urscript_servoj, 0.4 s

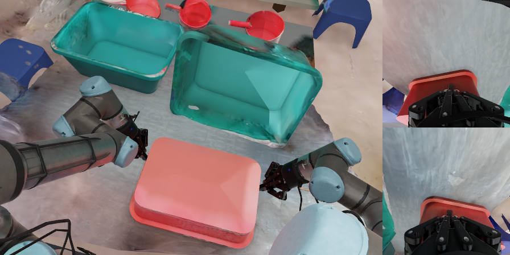R joints 68 -85 127 -112 -67 -132, 407 -222 74, -13 48 -87, -96 -26 0, 0. L joints 72 -82 130 -139 -119 87, 406 184 76, -13 -48 -87, 97 -25 -1, 0. Camera -6 1 956, 55 6 -84, 24 -97 9
servoj([1.1802, -1.4920, 2.2136, -1.9597, -1.1655, -2.2987]) # right
rq_move(254) # right
servoj([1.2639, -1.4328, 2.2718, -2.4305, -2.0835, 1.5099]) # left
rq_move(255) # left

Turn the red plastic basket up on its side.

servoj([1.1815, -1.5110, 2.1973, -1.9193, -1.1599, -2.3008]) # right
rq_move(255) # right
servoj([1.2609, -1.4606, 2.2589, -2.3944, -2.0900, 1.5098]) # left
